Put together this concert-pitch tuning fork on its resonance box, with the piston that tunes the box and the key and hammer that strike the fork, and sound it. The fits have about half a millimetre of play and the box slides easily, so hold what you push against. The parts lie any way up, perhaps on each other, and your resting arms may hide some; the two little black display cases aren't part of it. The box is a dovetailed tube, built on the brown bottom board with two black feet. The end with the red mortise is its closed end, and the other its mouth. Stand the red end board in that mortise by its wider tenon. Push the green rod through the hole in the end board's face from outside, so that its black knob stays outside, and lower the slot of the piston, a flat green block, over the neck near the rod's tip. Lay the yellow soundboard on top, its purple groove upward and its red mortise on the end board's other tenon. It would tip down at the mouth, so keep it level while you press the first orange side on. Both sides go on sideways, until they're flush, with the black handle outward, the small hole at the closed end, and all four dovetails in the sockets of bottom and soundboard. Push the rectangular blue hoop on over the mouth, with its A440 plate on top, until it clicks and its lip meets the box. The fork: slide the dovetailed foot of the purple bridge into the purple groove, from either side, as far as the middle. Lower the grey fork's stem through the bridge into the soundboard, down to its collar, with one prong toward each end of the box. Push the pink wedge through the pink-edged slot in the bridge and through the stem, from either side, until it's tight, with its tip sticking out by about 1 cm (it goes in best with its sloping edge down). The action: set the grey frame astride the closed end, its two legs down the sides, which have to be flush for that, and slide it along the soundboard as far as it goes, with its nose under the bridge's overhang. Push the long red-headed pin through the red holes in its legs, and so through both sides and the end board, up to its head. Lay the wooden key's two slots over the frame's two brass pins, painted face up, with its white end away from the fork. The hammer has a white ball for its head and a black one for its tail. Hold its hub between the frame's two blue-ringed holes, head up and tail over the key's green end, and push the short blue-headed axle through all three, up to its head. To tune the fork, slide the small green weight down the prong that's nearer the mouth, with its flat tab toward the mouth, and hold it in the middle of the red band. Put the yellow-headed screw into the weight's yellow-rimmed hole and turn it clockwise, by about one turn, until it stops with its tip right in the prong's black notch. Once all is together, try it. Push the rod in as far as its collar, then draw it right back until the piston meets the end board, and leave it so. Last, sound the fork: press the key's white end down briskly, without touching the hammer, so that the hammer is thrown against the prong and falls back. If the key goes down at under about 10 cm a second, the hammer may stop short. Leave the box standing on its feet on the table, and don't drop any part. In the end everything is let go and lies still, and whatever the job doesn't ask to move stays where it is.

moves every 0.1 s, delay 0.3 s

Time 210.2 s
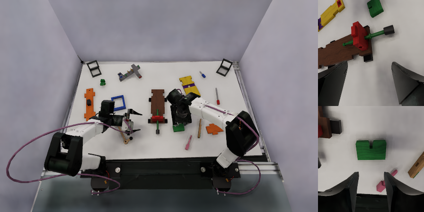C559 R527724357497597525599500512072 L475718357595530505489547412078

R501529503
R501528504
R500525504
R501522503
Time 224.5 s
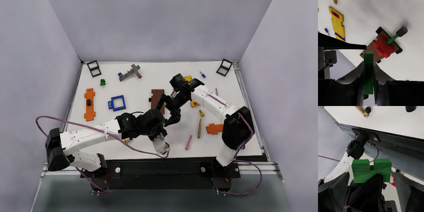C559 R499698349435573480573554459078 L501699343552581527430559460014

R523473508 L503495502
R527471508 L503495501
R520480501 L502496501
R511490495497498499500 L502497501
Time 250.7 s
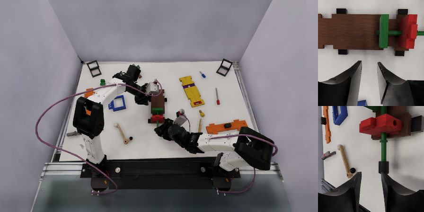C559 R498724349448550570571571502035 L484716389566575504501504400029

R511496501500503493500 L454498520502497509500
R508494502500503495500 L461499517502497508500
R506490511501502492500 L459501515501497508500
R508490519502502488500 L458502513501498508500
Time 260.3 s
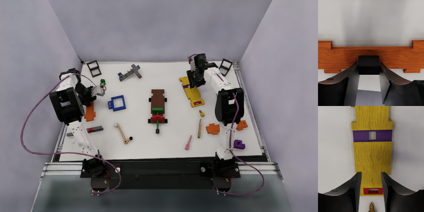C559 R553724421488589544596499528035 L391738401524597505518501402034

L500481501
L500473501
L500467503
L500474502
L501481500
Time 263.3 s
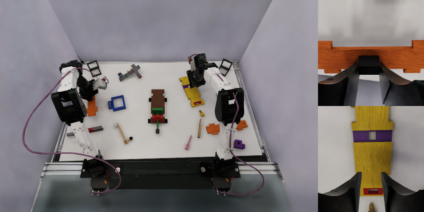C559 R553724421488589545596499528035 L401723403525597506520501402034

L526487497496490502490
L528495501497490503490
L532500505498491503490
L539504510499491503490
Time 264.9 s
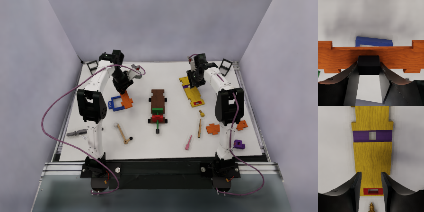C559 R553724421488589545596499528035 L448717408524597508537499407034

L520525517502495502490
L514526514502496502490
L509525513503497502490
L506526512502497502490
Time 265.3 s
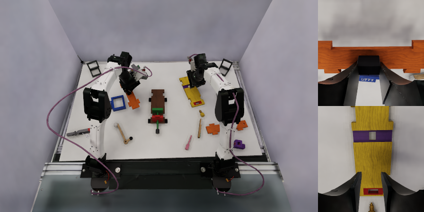C559 R553724421488589545596499528035 L457723410525597509540498408034

L504529509501497503490
L503530505500498503490
L503532504499498504490
L502531504499498504490
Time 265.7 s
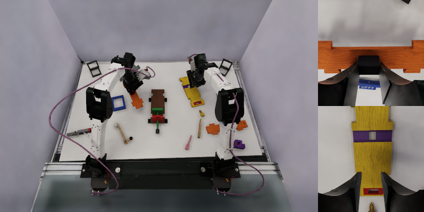C559 R553724421488589545596499528035 L460724412526596512541500409034

L503529505499498503490
L503528504499499503490
L502527503499499503490
L501525502498499503490
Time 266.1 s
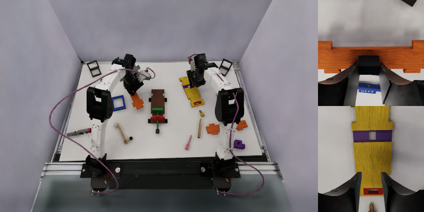C559 R553724421488589545596499528035 L460727412526596512542500409034

L501523501498499503490
L501522501499499504490
L501521502499499503490
L501520501499499503490
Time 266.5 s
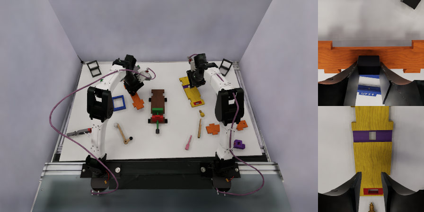C559 R553724421488589545596499528035 L460728413526596513542501409034

L500514501
L499505501
L499498502
L499496501
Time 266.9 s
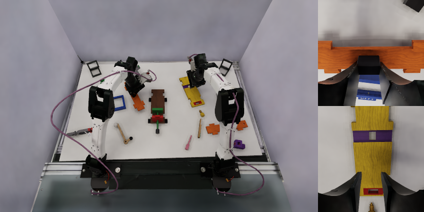C559 R553724421488589545596499528035 L461733413524596511543500409034

L500496500
L500496500
L500496499
L500496499
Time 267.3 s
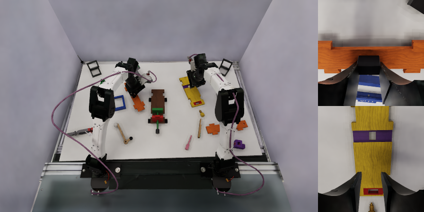C559 R553724421488589545596499528035 L461735413522597512543501410034

L500496499
L500497499
L500497499
L500497499
L501500499
L501503498
L502506498
L502505500
L503502503
L503500505
L503501505
L502501504
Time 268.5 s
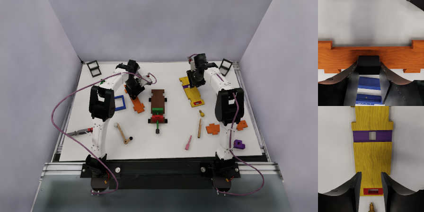C559 R553724421488589545596499528035 L460738412522597509543499410034

L502501503
L502500502
L502500501
L502500501
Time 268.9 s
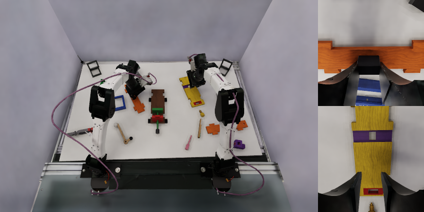C559 R553724421488589545596499528035 L461738412522597511543500410034

L502500501
L502500501
L502500501
L502500501
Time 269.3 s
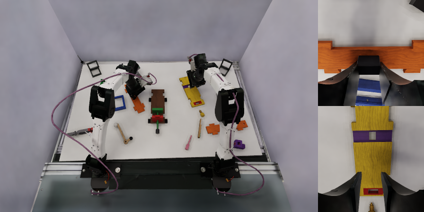C559 R553724421488589545596499528035 L461738412522597511543501410034

L502500501
L502500501
hold
L501500501
L501500501
L501500501500500500521
L501500501500500500521
L501500501500500500520
hold
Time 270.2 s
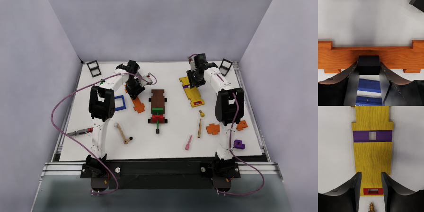C559 R553724421488589545596499528035 L461738412522597512543501410034

L497500499
L497500499
L498500498
L497500498
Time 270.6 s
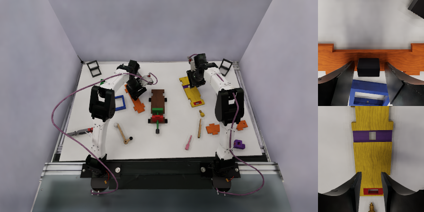C559 R553724421488589545596499528035 L462738413523597513543502410054

L495500499
L496495500502500494500
L497490501506500487500
L497489501509500482500
L497488503511501478500
L500488509514501477500
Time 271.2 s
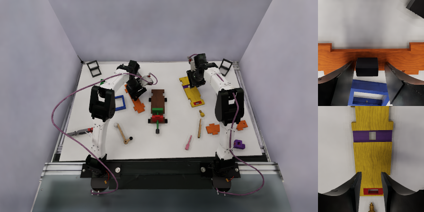C559 R553724421488589545596499528035 L462738412524596512543501410054

L504489513516502475500
L505490514517503475500
L506489514518503475500
L506489515519503475500
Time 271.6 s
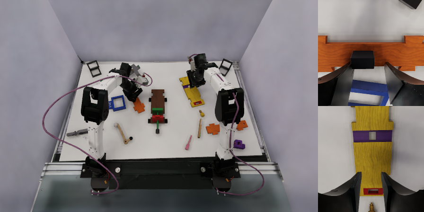C559 R553724421488589545596499528035 L460737409540590517545497411054

L506490514519503475500
L507490514519503474500
L506491513518502474500
L506491511517502474500
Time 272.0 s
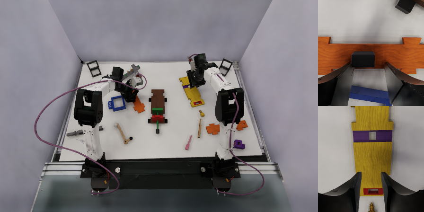C559 R553724421488589545596499528035 L460737410558577526545497411054

L505492508516502475500
L504492507512501481500
L503493505509501488500
L503494505506501493500
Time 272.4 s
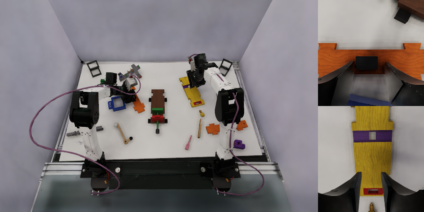C559 R553724421488589545596499528035 L461736412575555536544499410054

L501496504504501495500
L500499501502501497500
hold
L498502499
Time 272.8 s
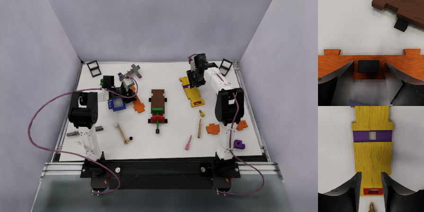C559 R553724421488589545596499528035 L462734413579547539544501410054

L497503499
L497503500
L498503500
L499504499
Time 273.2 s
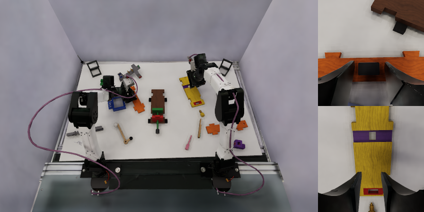C559 R553724421488589545596499528035 L462734413581544539543501410054

L500504499
L500504499
L500503499
L500502499
hold
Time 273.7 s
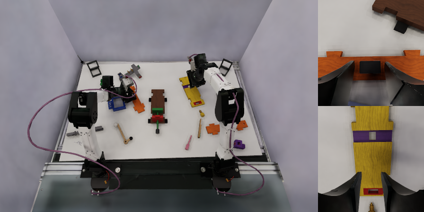C559 R553724421488589545596499528035 L462734413581544539543501410054

hold
L500501500500500500460
L500501500500500500460
L500501500500500500460
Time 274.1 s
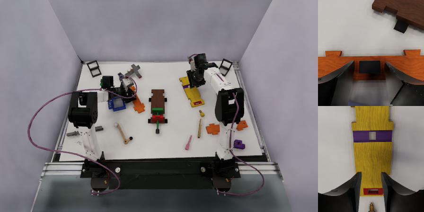C559 R553724421488589545596499528035 L462734413581544539543501410054

L500501500500500500466
L500500500500500500466
L500500500500500500466
L500492500
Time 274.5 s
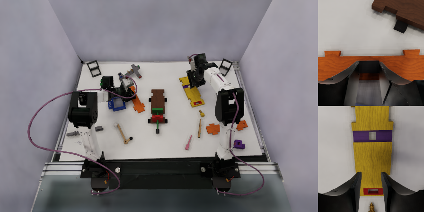C559 R553724421488589545596499528035 L462734413581544539543501410034

L500483500
L500474500
L500466500
L500467500
L500469502
L500471506504500500490
L500472508505500500490
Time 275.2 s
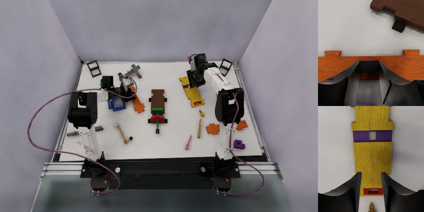C559 R553724421488589545596499528035 L462733412581546537543498410034

L500472508505500500490
L500472508505500500490
L500473508506500500490
L500479508506500500490
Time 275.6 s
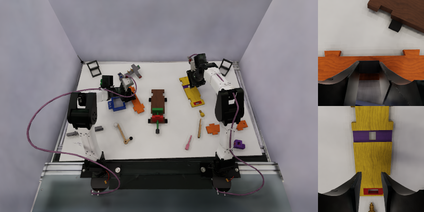C559 R553724421488589545596499528035 L462733411581546536543496410034

L500489505504500500490
L500499502
L500505501
L500505501
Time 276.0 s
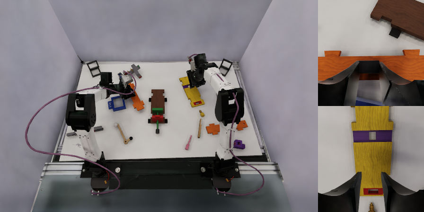C559 R553724421488589545596499528035 L462725413581544539543500410034

L500505500
L500505500
L500504500
L500504500
L500504500
L500504500
L500504500
R500506501500500500540 L500504500
R500512503500500500540 L500504500
R499517505500500500540 L500504500
R499524505499500500521 L500503500
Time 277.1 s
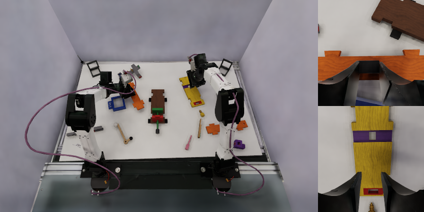C559 R553724421488589545596499528046 L462725413581544539543501410034

R500529504498500500516
R500533502497500500507
R500532501497500500500
R500525501
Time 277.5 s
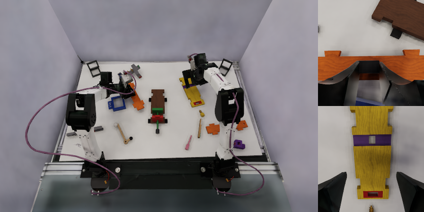C559 R552725423487587547596499528093 L462726413581544539543501410034

R500522501
R500522501
R501524500
R501527500497500500500
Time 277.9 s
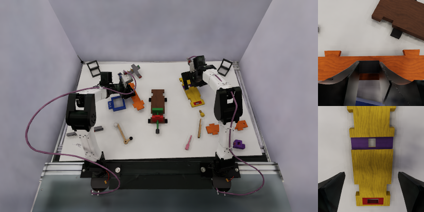C559 R552729424488587547596499528094 L462726413581544539543501410034

R501525499496500500500
R501521498496500500500
R501518497497500500500
R501515498
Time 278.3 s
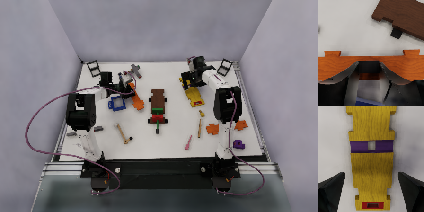C559 R552731425487587547596499528094 L462726413581544539543501410034

R501514498
R501514497
R501514497497500500500
R501512497
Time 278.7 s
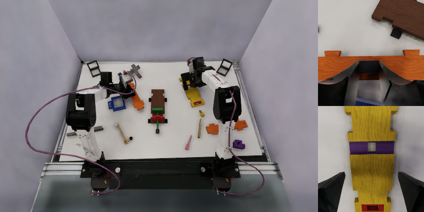C559 R552732425488587547596499528094 L462726413581544539543501410034

R501506498
hold
R501497501
R501497501
